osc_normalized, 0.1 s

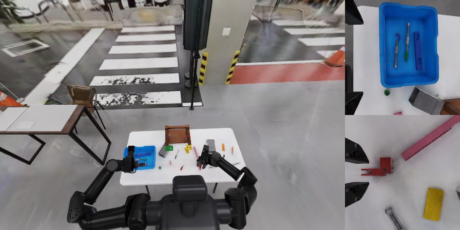R 399 -188 59, 0 -1 -100, -38 -92 0, 33. L 347 352 274, 35 0 -94, 0 -100 1, 104. Camera -84 47 1376, 65 1 -76, -2 -100 -3

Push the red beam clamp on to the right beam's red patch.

[0.000, 0.003, -0.016, 0.000, 0.000, 0.000, 0.38, 0.000, 0.000, 0.000, 0.000, 0.000, 0.000, -1.00]
